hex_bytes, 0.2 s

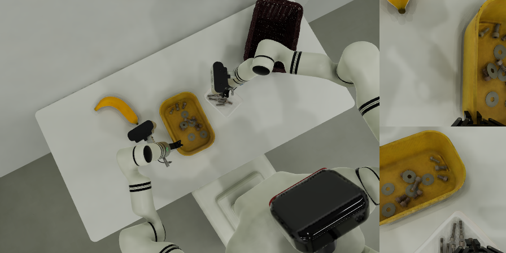R 116 943 247, -28 96 -1, -5 0 100, 7. L -54 957 18, 28 95 9, 85 -29 44, 9. Camera 1007, 0 99 10, 100 0 0

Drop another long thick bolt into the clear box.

7CE8018A18007F980EFFF800800800800800800EB0
